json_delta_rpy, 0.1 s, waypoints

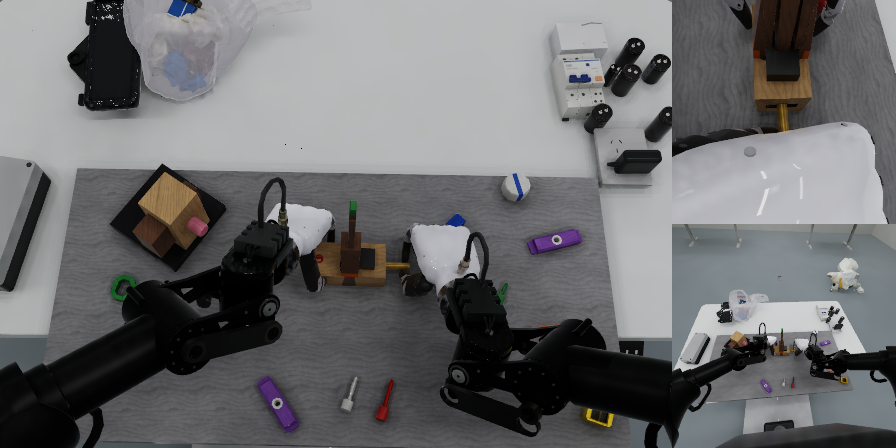R 447 -84 49, 12 62 -77, 99 -8 10, 9, tips -55 119 182, -63 156 202, -63 120 151, -83 124 141, -103 129 132. L 446 23 64, -22 -46 -86, 97 -15 -17, 52, tips 35 104 188, 38 190 198, 43 127 147, 64 131 139, 85 135 132. Camera 150 3 977, 36 1 -93, 2 -100 0

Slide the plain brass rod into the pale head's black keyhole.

{"right": {"position": {"x": -3.7, "y": 10.3, "z": 2.1}, "rotation": {"roll": 0.7, "pitch": 0.1, "yaw": 1.4}, "grip": 0.00, "thumb": {"thumb_x": -0.1, "thumb_y": -0.6, "thumb_z": 0.3}, "index": {"index_x": 0.0, "index_y": 0.1, "index_z": 0.0}, "middle": {"middle_x": 0.0, "middle_y": 0.0, "middle_z": -0.1}}, "left": {"position": {"x": -3.0, "y": -4.3, "z": 0.1}, "rotation": {"roll": -0.3, "pitch": 0.1, "yaw": 0.0}, "grip": 0.06, "thumb": {"thumb_x": -0.2, "thumb_y": -0.5, "thumb_z": 0.0}, "index": {"index_x": 0.1, "index_y": -0.5, "index_z": 0.1}, "middle": {"middle_x": 0.0, "middle_y": 0.0, "middle_z": -0.1}}}
